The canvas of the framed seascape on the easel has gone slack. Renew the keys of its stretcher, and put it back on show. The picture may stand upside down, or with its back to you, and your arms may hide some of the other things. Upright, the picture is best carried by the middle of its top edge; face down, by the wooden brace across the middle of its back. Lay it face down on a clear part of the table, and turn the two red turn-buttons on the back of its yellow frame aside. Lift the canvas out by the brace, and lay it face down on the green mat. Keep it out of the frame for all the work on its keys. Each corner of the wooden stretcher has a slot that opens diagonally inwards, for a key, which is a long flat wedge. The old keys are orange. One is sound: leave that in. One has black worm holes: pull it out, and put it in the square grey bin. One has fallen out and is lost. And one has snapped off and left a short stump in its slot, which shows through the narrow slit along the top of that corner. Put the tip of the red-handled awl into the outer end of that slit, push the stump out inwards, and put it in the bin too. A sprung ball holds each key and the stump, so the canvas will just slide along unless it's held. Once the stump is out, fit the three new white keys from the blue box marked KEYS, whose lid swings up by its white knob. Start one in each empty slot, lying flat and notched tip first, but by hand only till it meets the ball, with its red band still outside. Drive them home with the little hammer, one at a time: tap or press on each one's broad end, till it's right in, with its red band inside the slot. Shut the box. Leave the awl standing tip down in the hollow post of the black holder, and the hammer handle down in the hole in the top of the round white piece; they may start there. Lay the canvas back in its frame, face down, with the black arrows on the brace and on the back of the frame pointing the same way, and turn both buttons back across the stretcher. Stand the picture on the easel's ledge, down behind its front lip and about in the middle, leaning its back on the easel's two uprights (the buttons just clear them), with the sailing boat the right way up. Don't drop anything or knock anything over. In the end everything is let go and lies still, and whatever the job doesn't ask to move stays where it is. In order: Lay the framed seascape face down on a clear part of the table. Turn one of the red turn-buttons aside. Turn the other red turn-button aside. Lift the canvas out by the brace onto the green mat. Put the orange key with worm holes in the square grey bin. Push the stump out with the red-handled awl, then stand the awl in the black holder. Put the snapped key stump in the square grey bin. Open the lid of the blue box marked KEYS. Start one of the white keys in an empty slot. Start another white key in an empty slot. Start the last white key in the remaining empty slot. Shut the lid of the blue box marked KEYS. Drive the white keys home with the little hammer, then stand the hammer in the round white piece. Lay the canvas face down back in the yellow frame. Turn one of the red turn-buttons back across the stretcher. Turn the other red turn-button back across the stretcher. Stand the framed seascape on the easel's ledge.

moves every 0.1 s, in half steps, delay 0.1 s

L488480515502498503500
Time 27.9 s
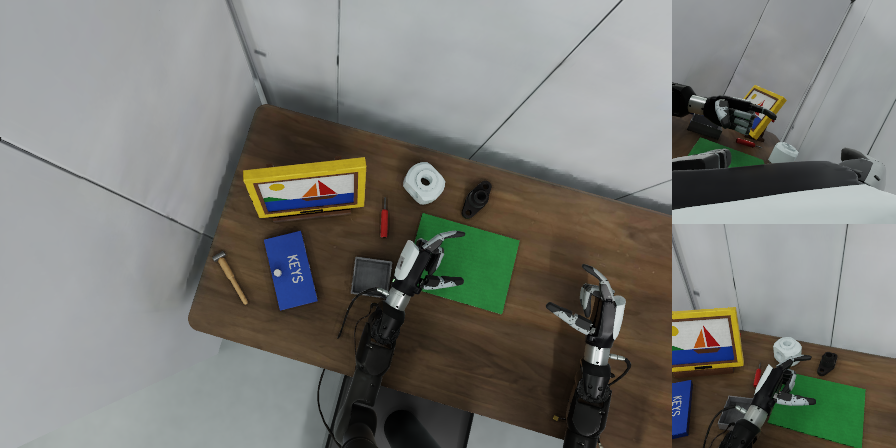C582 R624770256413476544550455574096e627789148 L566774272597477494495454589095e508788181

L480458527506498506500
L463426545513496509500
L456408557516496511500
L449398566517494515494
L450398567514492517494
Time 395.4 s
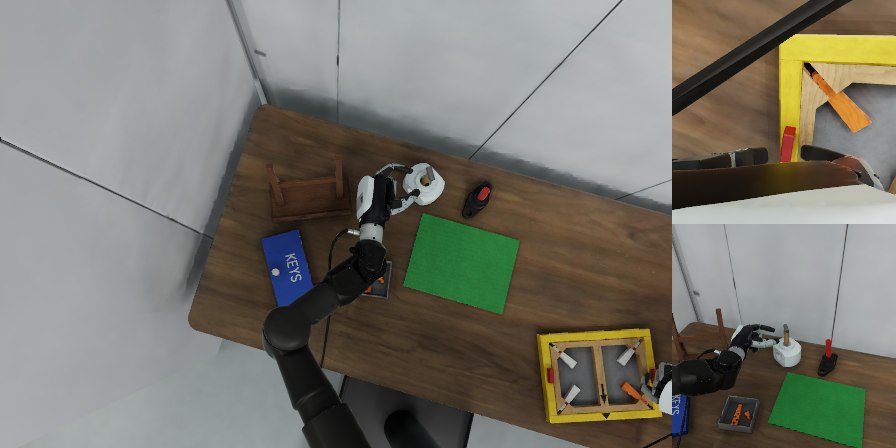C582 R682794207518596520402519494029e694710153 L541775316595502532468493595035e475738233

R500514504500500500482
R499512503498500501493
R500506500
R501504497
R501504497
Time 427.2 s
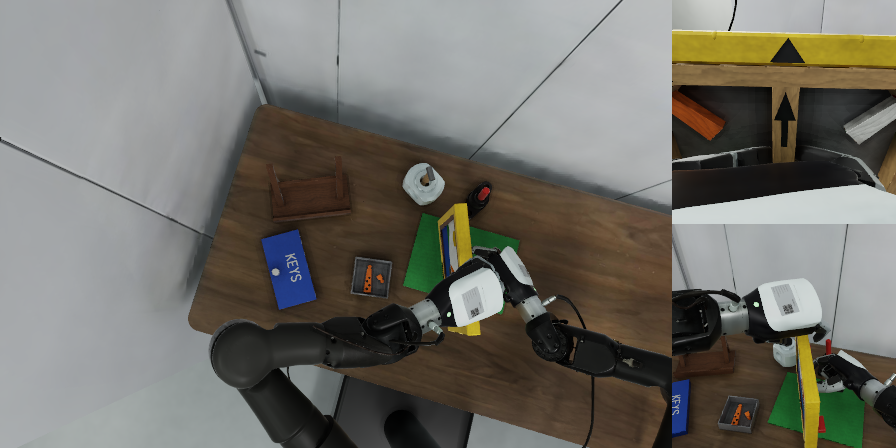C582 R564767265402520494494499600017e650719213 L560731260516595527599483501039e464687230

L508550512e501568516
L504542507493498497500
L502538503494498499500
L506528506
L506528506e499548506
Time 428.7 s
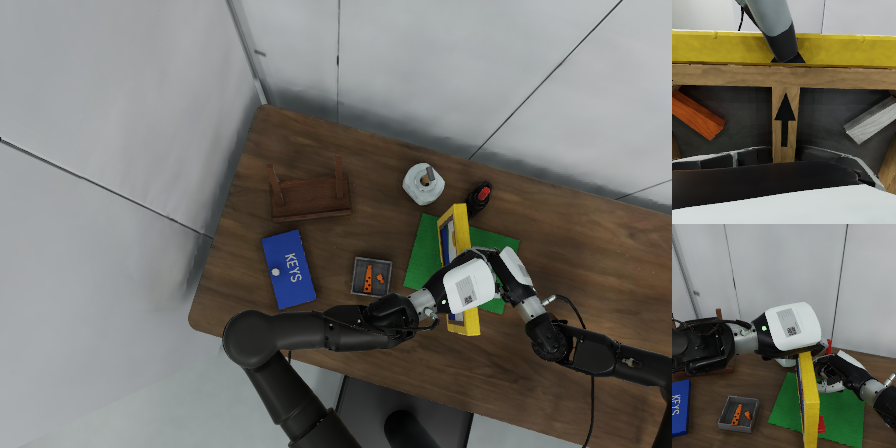C582 R564767265402520494494499600017e650719213 L562745264518595526598481503025e463709233

L503504501500500500480
L503502501500500500480
hold
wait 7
R500498500500500500514
hold
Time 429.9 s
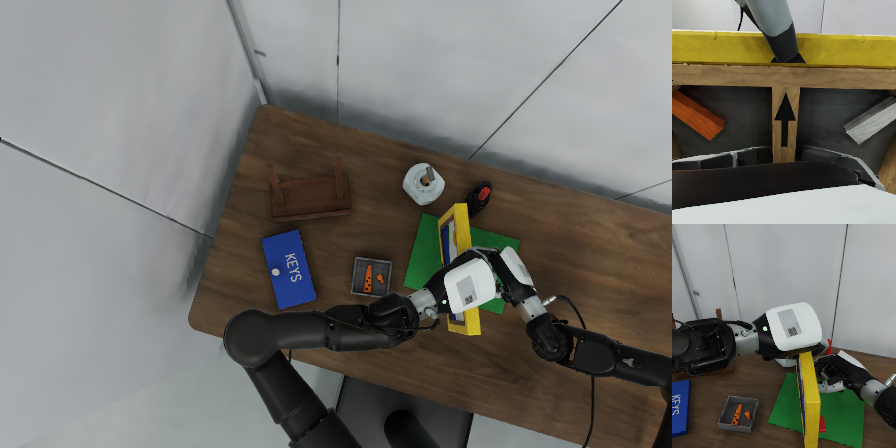C582 R564767265402520494494499600017e650719213 L562745265518595526598480502025e463710233

hold
R502504499499500498494
R506512498498502497493 L504488502
R504512500 L503488501
R504512500 L501490502
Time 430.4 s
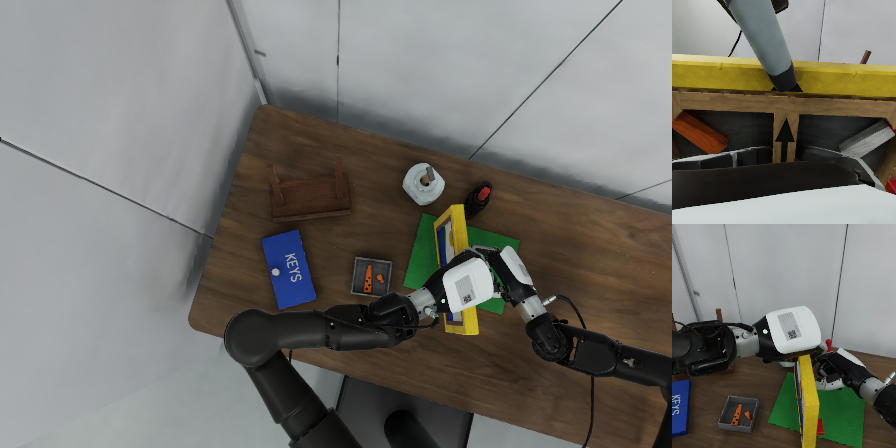C582 R563765265402519494494498600019e650719213 L562747264516596525598482504025e463710233

R505512497 L501494502
R505512497 L503494501
R509510499498500497523 L503494501
R514506500498500497523 L501494502
R512508500498500497513 L501494502
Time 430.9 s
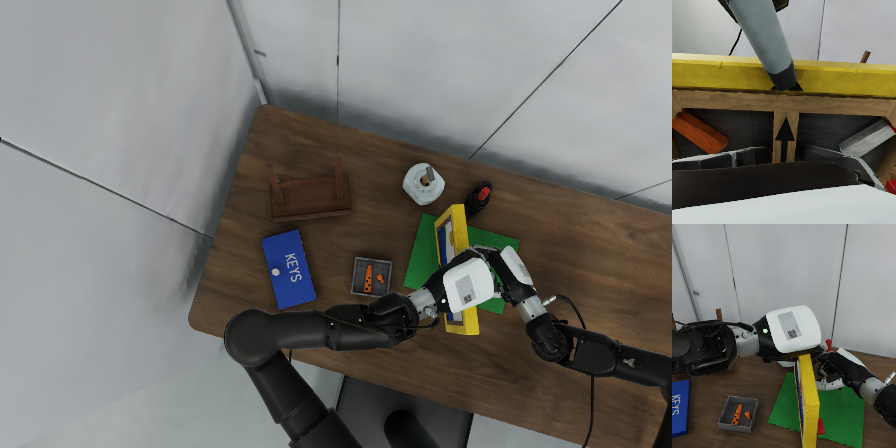C582 R564765265402519494494497600027e651719213 L562747265517595525598482503025e463710233

R509510499498500497505 L502494499
R524508497 L502494499
R542506499 L501494502
R554504503 L501494502
R552504503 L501494502
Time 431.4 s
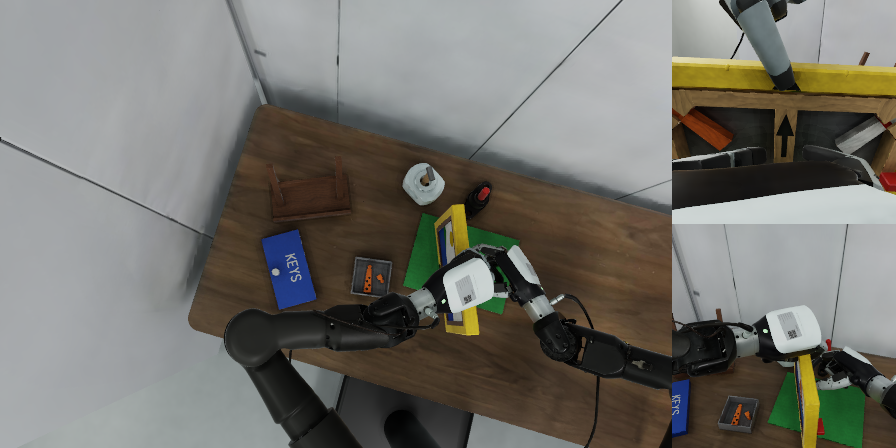C582 R568763265402518494493498600033e654717211 L562747264517595525598482503025e463710233

R543506501e521480489 L501494502
R536506501e516482492 L501494502
R528508499 L501494502
R523508499 L501494502
R522510498 L501496502
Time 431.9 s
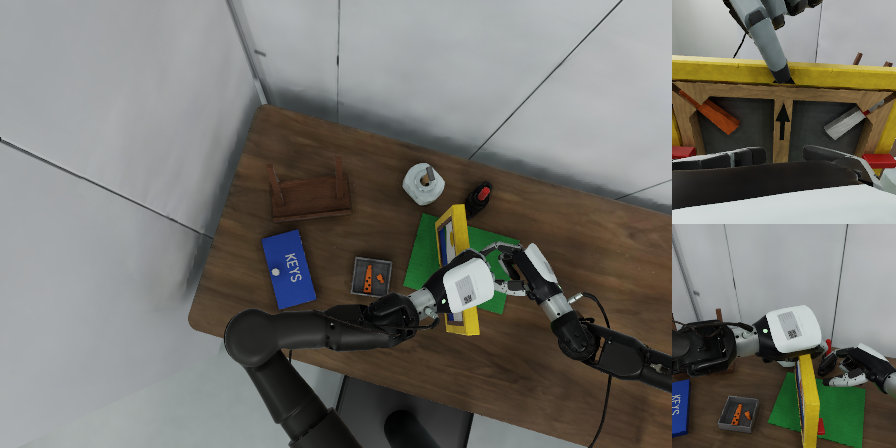C582 R575762266402519494494497600033e659714209 L562747264517595525598482503025e463710233

R521508499
R523508499
R522508500
R516510499
R511512498
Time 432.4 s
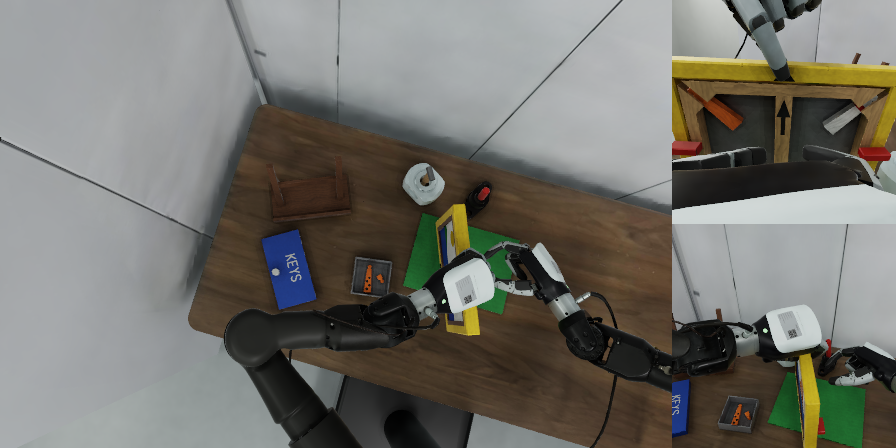C582 R578761266402518494494498600033e661713207 L562746264517595525598481503025e463710233

R508512497
R505512497
R505512497
R506512498
R506512498
R505512497
R505512497
R505514497
R505512497
R505512497
R505512497
R525514487500500496506 L481500503501488494490
R544516476500500496506 L462500508504474491490
R564516471497502499509 L451508505502468492490
R576516466496502498508 L451520501497468492490
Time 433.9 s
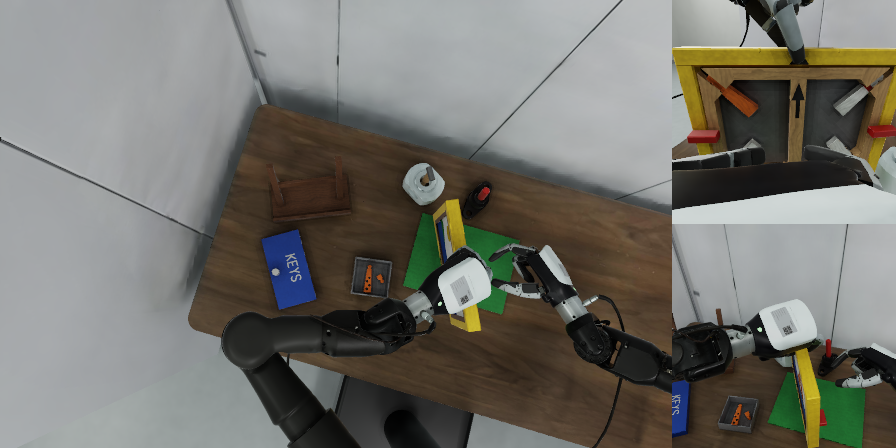C582 R583761264402519494493496600036e664712204 L558743267518593533597477512025e462715231

R571518466496502498505 L462526493493474493490
R571516466496502498508 L467524493495476492490
R572516464497500499508 L466516498497474492490e511600462
R572516464497502499506 L468514499496474490490e515592464
R576518466496504498509 L472516497498476489490
